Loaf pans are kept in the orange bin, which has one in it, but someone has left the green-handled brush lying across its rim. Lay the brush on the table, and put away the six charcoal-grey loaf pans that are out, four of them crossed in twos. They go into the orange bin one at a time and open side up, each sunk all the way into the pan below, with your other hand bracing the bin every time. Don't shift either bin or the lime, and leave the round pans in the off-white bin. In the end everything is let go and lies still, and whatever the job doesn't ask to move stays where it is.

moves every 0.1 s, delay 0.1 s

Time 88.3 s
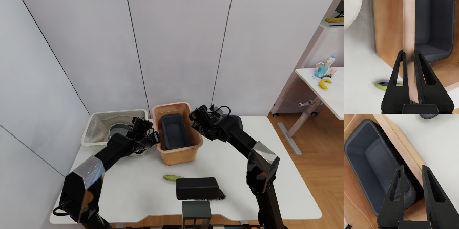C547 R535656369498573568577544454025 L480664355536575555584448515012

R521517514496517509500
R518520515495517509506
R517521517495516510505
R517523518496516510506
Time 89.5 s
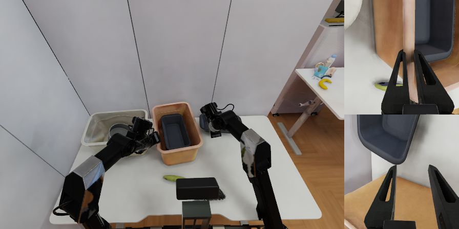C547 R551680386507584553513552416039 L480664355536575555584448515012

R509514510499509506500
R508512508499507505500
R506510507499505504500
R506508506499505503500
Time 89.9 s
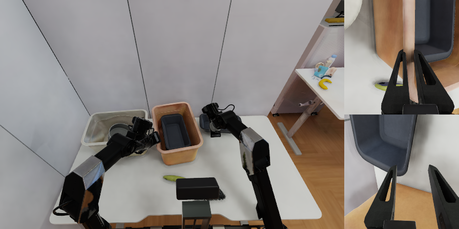C547 R554684388506586551501551414039 L480664355536575555584448515012

R505507506499504503500
R505506506500504503500
R505505505500504503500
R505505505500504503500
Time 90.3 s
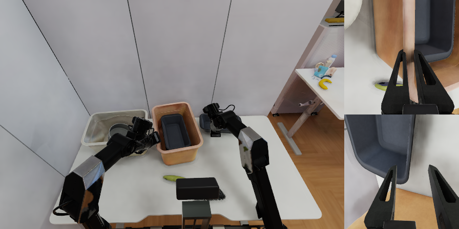C547 R555687390506586550495551414039 L480664355536575555584448515012

R504504504500503503500
R502503503
R502501502
hold
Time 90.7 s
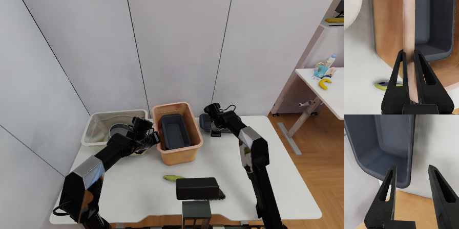C547 R556688391506586550492550414039 L480664355536575555584448515012

hold
hold
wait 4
R500504503
R500509505
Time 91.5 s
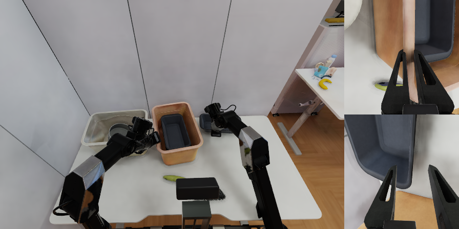C547 R556688392505586550491550414039 L480664355536575555584448515012

R501517509499500500493
R501521511499499499493
R502519511499499499493
R501514508
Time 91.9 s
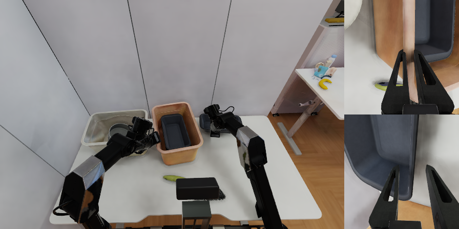C547 R556696395506587549491549413032 L480664355536575555584448515012

R501506505501499500475
R500501502501499500477
R500499499500500500490
hold
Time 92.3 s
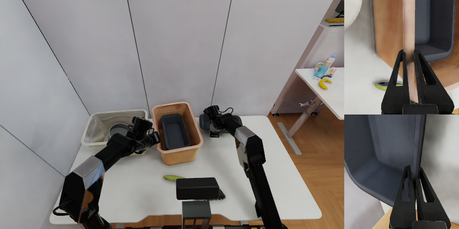C547 R556698397505587550491550414007 L480664355536575555584448515012

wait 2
R504498498500497494500
R509499496500494488500
R513499494500493484500
R513499493500493483500
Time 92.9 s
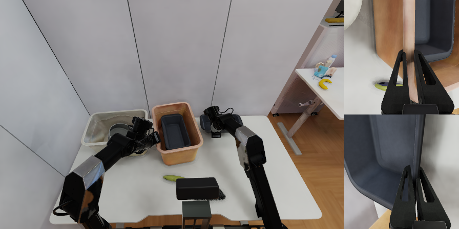C547 R561697396514585550504550414007 L480664355536575555584448515012

R512499493501492482500
R512500493501491482500
R513500492500492482500
R513501492500492482500
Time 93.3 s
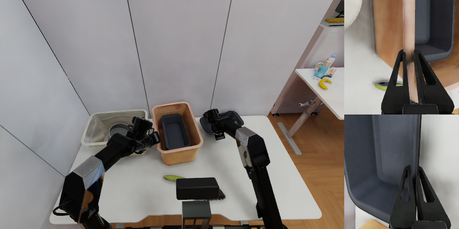C547 R566697394529579554527548416007 L480664355536575555584448515012

R507501495500495489500
R506502494499496491500
R507500496500495490500
R507501496500496490500
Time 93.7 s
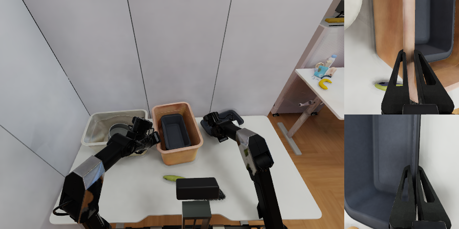C547 R570696392536573557540543419008 L480664355536575555584448515012

R506501497500497492500
R506501497500496491500
R507502496499496490500
R507502496500496490500
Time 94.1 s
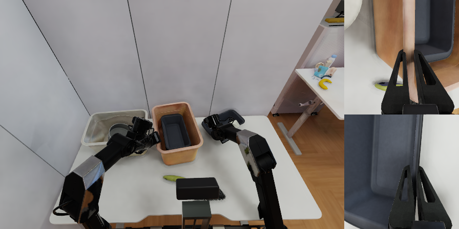C547 R572696391542568560549539422009 L480664355536575555584448515012

R504502497500497494500
R502503498499499497491
R501503499499500498491
R501503500499500499492
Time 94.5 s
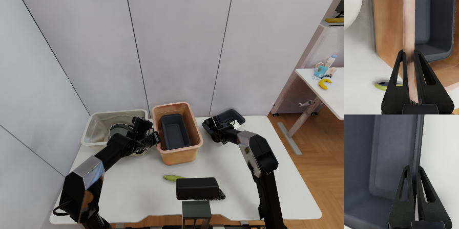C547 R573695391543566562552538423009 L480664355536575555584448515012

R501503500
R500503500
R500503499
R500503499
R501502500
R501502500
R500502500
R499502500
R500502500
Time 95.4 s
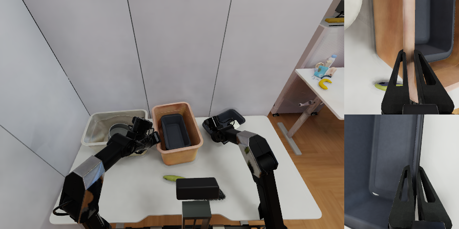C547 R573695391544566561552537423009 L480664355536575555584448515012

R500502500
R498490499499496499492
R496477498499493500492
R493458497501490501492
R490443497504488503492
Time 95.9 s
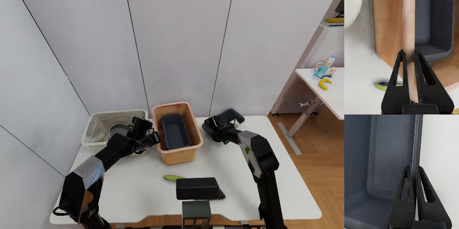C547 R573693388542569560560528425008 L480664355536575555584448515012

R488429500508486504493
R486424501509486505494
R485426498508486505494
R484428496508485505494
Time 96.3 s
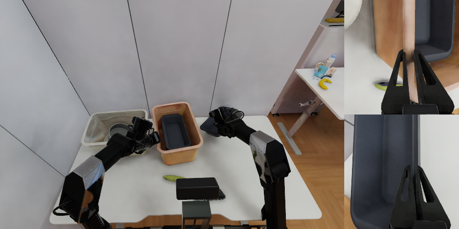C547 R569672387527569567574530440007 L480664355536575555584448515012

R480432493508484504494
R477435491507483503494
R469447489506482503494
R462455488506482504494
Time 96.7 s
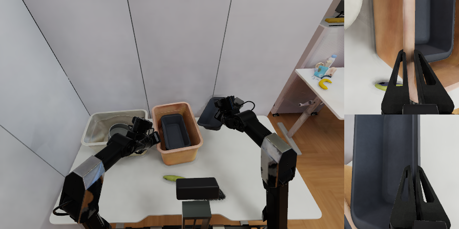C547 R560652384508567574586532461007 L480664355536575555584448515012

R461469487505484502494
R462476488506485502494
R466483489504487503494
R458488486502484504494
